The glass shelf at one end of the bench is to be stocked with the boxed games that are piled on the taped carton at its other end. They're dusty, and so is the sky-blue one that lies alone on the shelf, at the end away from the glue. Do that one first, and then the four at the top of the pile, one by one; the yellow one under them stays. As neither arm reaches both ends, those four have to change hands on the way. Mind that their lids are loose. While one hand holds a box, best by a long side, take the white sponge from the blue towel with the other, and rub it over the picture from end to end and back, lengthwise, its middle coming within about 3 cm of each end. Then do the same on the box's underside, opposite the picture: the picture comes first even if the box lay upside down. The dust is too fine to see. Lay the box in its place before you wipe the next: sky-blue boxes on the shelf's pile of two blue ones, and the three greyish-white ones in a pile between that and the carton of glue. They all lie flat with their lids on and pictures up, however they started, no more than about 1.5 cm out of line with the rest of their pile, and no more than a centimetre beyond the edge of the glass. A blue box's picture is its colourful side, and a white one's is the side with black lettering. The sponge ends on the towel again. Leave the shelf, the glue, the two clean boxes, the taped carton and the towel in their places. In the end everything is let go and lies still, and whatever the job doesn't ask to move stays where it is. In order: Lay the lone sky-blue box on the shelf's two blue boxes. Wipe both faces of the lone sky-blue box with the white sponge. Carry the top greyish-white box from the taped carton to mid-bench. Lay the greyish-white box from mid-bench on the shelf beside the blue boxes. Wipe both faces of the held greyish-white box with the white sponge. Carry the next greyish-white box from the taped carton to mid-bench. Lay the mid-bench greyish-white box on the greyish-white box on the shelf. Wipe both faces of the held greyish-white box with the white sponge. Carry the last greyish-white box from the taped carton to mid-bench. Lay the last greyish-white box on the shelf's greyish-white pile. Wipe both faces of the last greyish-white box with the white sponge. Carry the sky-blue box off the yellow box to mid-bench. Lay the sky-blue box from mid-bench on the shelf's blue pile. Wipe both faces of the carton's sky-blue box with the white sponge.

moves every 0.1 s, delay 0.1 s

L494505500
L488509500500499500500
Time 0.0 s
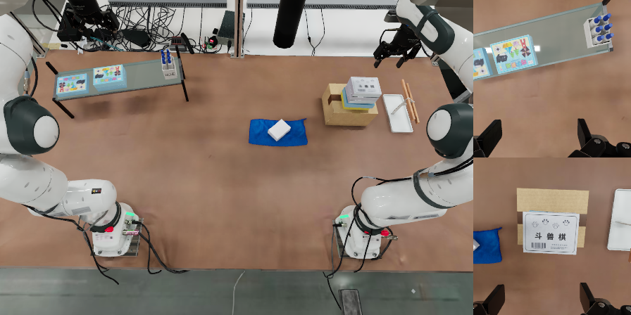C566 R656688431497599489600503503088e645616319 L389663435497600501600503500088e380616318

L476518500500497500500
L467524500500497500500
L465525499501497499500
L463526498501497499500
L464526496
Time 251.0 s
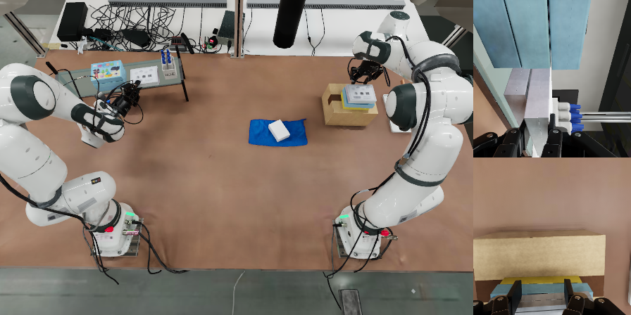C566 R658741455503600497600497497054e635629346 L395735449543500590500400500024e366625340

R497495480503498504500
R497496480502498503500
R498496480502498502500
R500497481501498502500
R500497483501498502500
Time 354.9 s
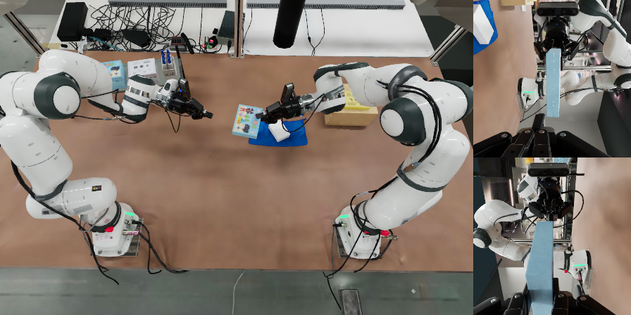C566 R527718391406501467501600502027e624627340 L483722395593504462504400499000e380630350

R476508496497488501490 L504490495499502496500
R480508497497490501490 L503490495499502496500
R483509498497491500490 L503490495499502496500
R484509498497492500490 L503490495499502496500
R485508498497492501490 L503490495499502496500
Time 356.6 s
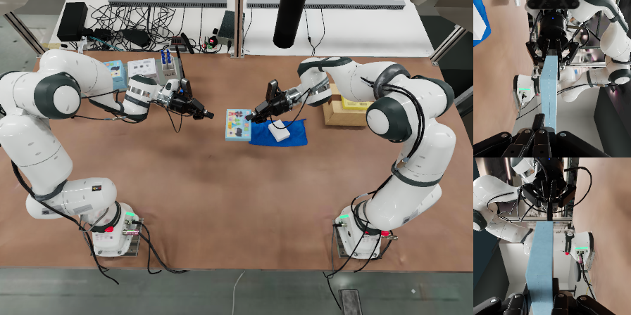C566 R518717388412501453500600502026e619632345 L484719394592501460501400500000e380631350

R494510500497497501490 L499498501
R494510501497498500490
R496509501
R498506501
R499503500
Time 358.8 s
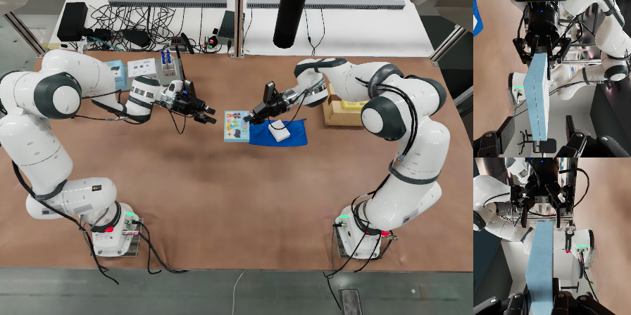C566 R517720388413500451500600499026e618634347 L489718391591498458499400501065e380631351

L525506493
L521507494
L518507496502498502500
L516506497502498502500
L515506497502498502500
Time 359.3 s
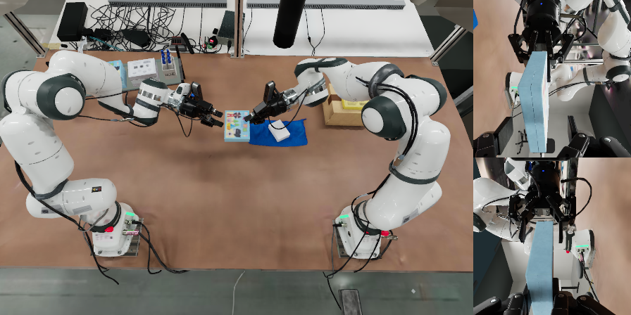C566 R517719388413500451500600499026e618634348 L496718387591498458499400502067e383632351

L515506497502498502500
L512506499502498502500
L511506499502498502500
L512506499502498502500
L511506499
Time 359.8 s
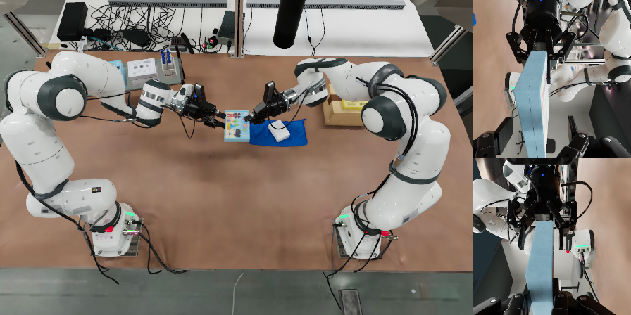C566 R517719388413500451500600499026e618634348 L499718386591498458499400502067e384631351

L510506500
L508506500
L506506501
L506506502
L506506502
L506506502
L506506502
L506506502
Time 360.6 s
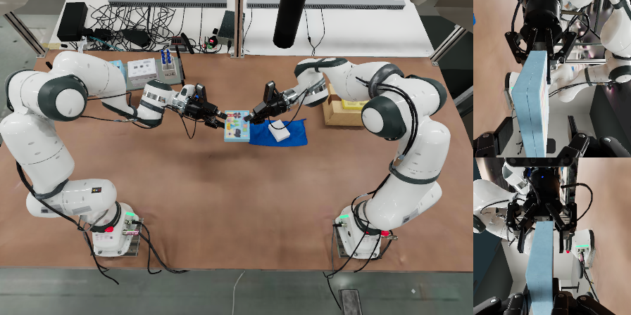C566 R517719388413500451500600499026e618634348 L500718385591499458500400502067e384631351

L505505501
L503504500
L500502501
L499501501
L498501502
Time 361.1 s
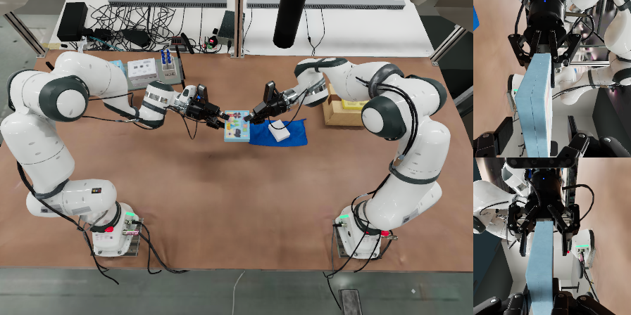C566 R517719388413500451500600499026e618634348 L502719385591501459501400501067e385631351

L498501501
L498501501
L498500501
L498500501
L498500501
L498501501
L498501501
L498500501501500499460
L498500501501500499460
L498500500500500499460
L498500500500500499460
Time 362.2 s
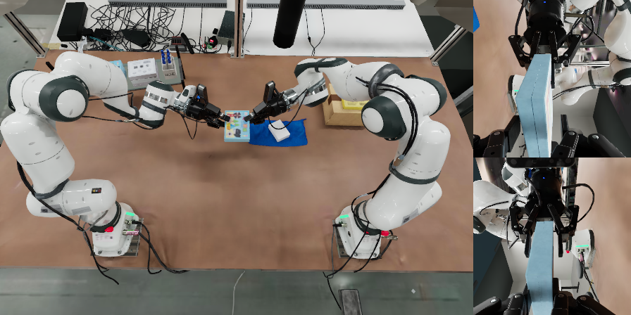C566 R517719388413500451500600499026e618634348 L502719386591501460501400500044e385631351

L498500500500500499464
L499498500500500499472
L499498500500500499473
L499498500500500499473
L499498500500500499473
L499498500
L499498500
L499498500
L499498500
L499498500
L499498500
L499498500
L499497500
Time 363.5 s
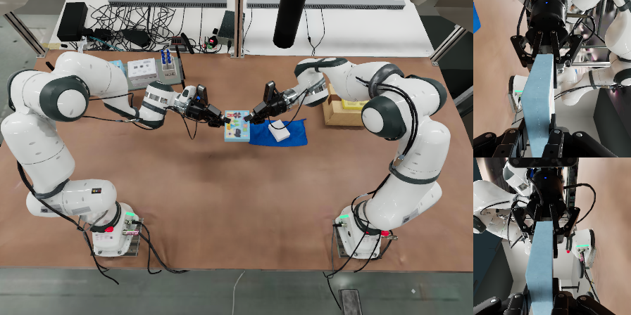C566 R517719388413500451500600499027e618634348 L502720386592501460501400500027e385632351

L499497500
L499497500
L499497500
L499497500
L499497500
L499497500
L499497500
L499497500
L499498500
R500501500500500500540 L499498500
R500502500500500500540 L499498500
R500502500500500500540 L499498500
R500500500500500500540
R500498499500499501540 L501502501
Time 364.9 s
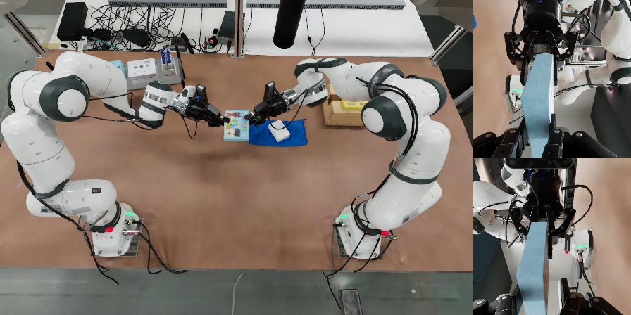C566 R517720388413501451501600499054e618634348 L501719385591499459499400501027e385632351

R500496499500499502528 L501503501
R499495499500499502516 L501503501
R499495499 L501503501
R499495499 L501503501
R499495499 L501503501
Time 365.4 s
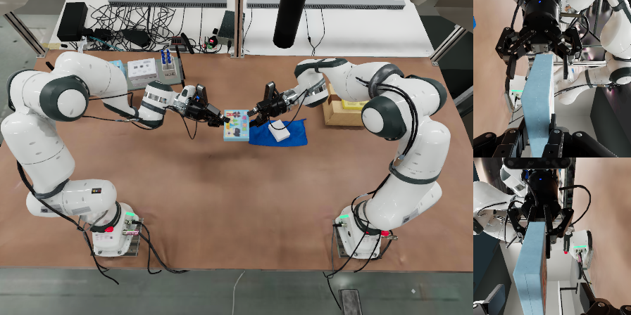C566 R517721389413501451501600499088e618634348 L501719386591498460499400501026e385632351

R499495499 L501503501
R499495499 L501503501
R499495499 L501502500
R500495499 L501501499
R500496500
R500498501
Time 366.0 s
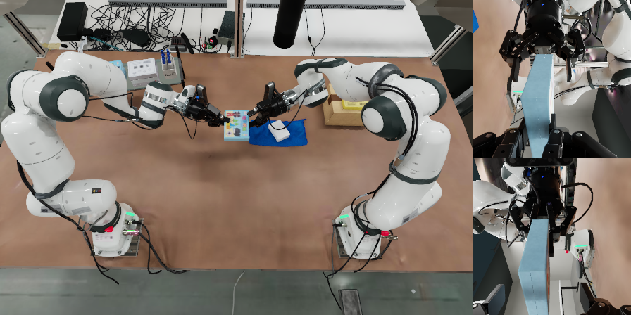C566 R517720388413500451501600499088e618634348 L501719386592500460500400500026e385632351

R500498501
R505498505
R511498508
R524499516501500500500
R536500522502500499500
R537500522
R540503524504500494500
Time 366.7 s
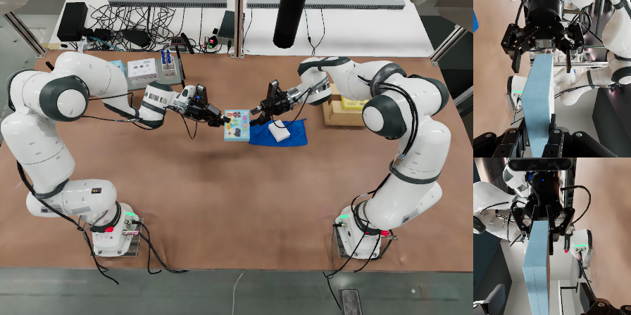C566 R522720391413501451501600500088e619634348 L502719386592500460500400500026e385632351

R541505523506500489500
R531504516506499489500
R528504515508500485500
R526506514510501481500
R527509514511501477500 L500500499500498501490
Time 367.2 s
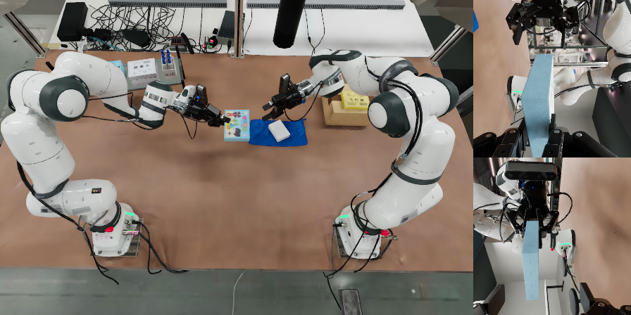C566 R535723398414514451512599507088e623632347 L502719386592500460500400500026e385631351

R528508513512502475500 L500500498500495501490
R528508512512502474500 L499500496500488500490
R528509510513502474500 L499499495500481500490
R528511509513502475500 L497500491501476500490
R529512508513503475500 L495500488502473501490
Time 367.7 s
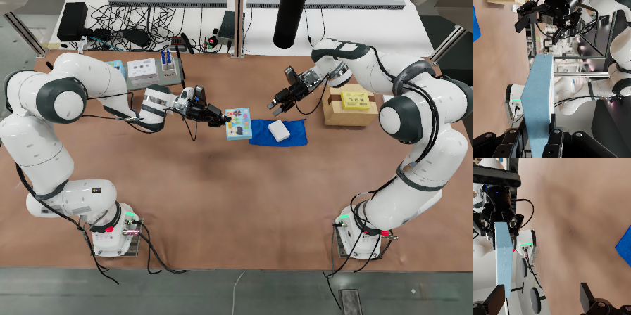C566 R544727404423546456541589522088e625626339 L503719387595499470499400502026e385629348

R529514508512503475500 L493500487503473502490
R528515508512503475500 L491500488503473502490
R527516508513503476500 L491500491503478502490
R526518508513503476500 L491499494503483502490
R524520506513503476500 L493498497503490501490
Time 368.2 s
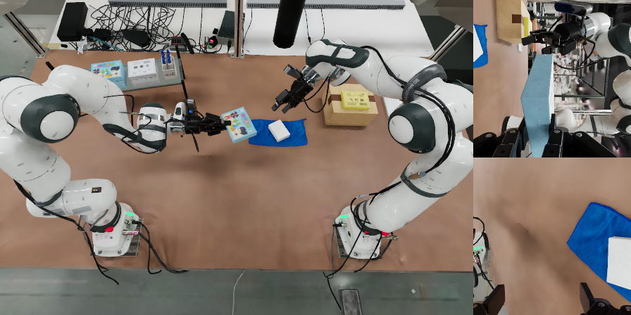C566 R553734409442574467566567535088e626622332 L502720383600500501499400503026e388621334

R523522506513503476500 L495497501503494501490
R520524505513503476500 L498497502503496500490
R519527504513503477500 L499497503503497499490
R516530503513503477500 L500497503503497499490
R513530502512503479500 L500497502503497499490
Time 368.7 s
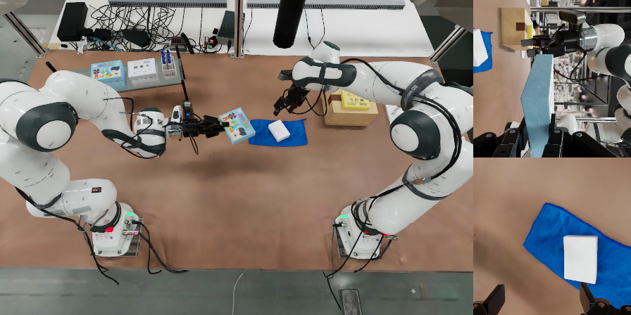C566 R560743412468593482583537542088e624621328 L501720382600501506501400503026e389619329

R510524502510502484500 L500497502503497499490
R507523503508502487500 L500497502503497499490
R506522504507502489500 L500497502503498499490
R506521506506502489500 L500497502503498499490
R505519505506502491500 L500497502503498499490
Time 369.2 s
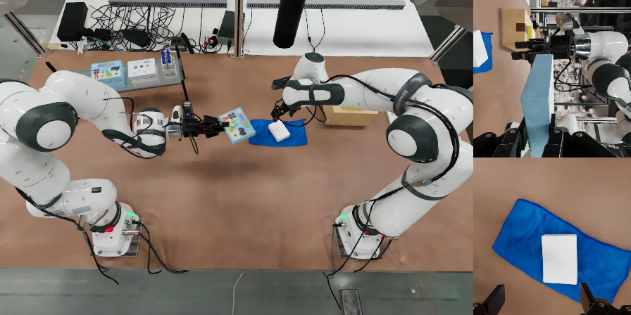C566 R563752411487599492588515544088e621621327 L501720382600501506501400502026e389619329

R504516505505502492500 L500497502503498499490
R504512505504502494500 L500497502502498499490
R504511505504502495500 L500497502502498499490
R504511505504502495500 L500497502502498499490
R504512505504502494500 L501497502502498499490
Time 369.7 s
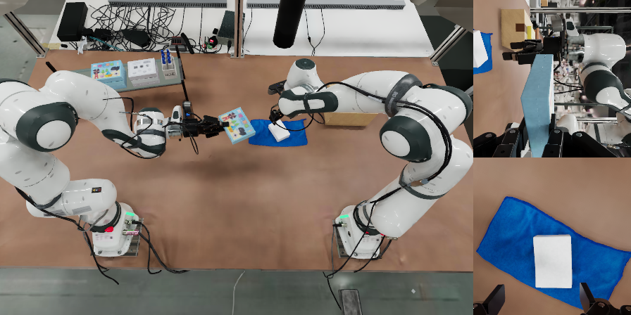C566 R563756411495600496589506544088e618623328 L501720382600501506501400502026e389619329

R503511504504501495500 L500497502502498499490
R502508504503501496500 L501497502
R502505505502501498500 L501497501
R503503505502502498500 L501497501
R503502506 L501497501
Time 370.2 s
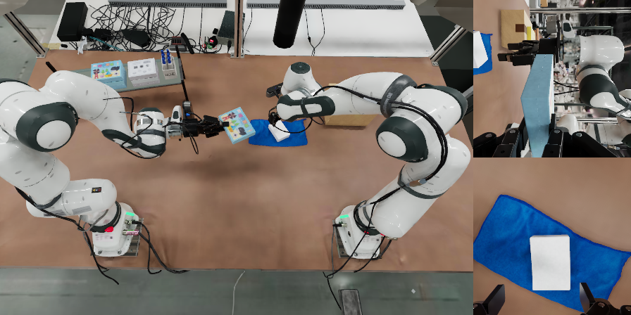C566 R563759411499600498590502544088e617623329 L501720383600501506501400502026e389619329

R503502506 L501497501
R502502505 L501497501
R502502505 L501497500
R501502504 L501498499
R501502504 L500498498
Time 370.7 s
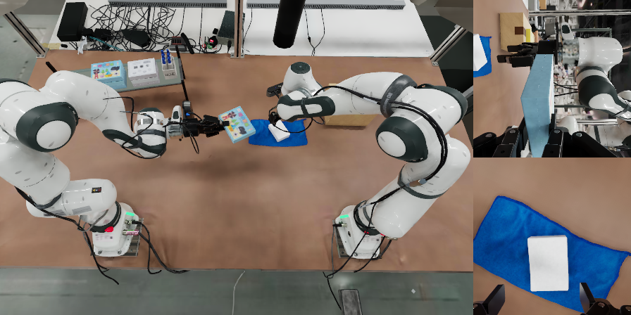C566 R564759412499600499590501544088e617624329 L501719383600500508500400501026e389619328

R501502504 L499498499
R501502503 L499498499
R500502502 L499498499
L499498499
L499498499
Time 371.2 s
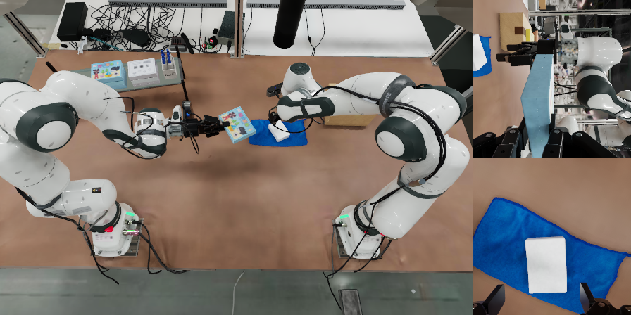C566 R564759412500600500590500543088e616624329 L501720383600500508500400501026e389619328

L499498499
L500498500
hold
hold
hold
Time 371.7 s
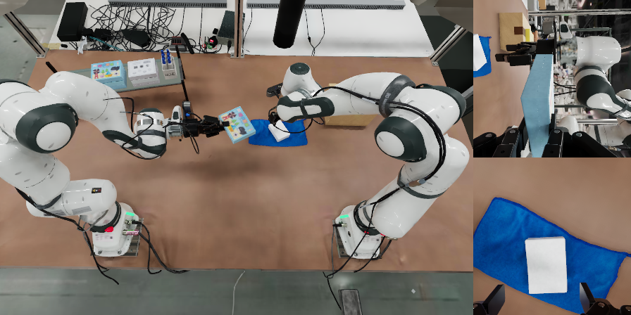C566 R564759412500600500590500543088e616624329 L501719383600501508501400500026e389619328

hold
R500507500500499500500
R501515500
R502528499500498500500
R503536498
R503538497499497501500
R502528495499497501500
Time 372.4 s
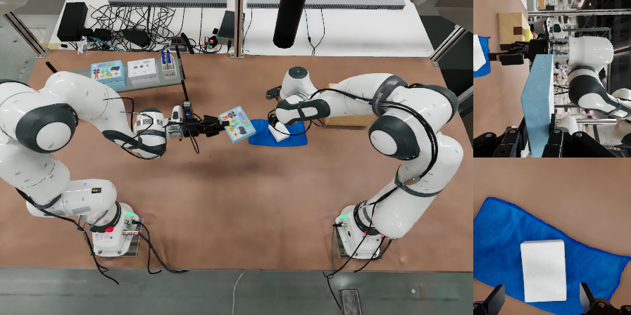C566 R565766413501600501590498543088e613626332 L501719383600500508500400500026e389619328

R500523495498497502500
R498517495498498503500
R498515495498498503500
R497514495498499503500
R498513495498499503500
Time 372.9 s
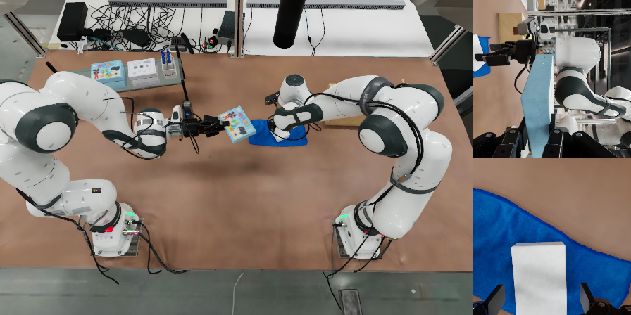C566 R565774413503600502590497544088e609630335 L501719383600500508500400500026e389619328

R498511496498499504500
R498510496498499504500
R498510496498499504500
R498511496498499503500
R498508496497499503500
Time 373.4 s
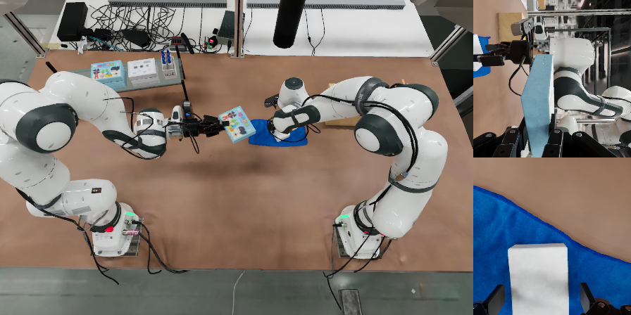C566 R565778413503600502589497545088e608631336 L501719383600500508500400500026e389619328

R498506496497499503500
R497503497498499504500
R497501497498499504500
R497501497498499504500
R497501496498499504500
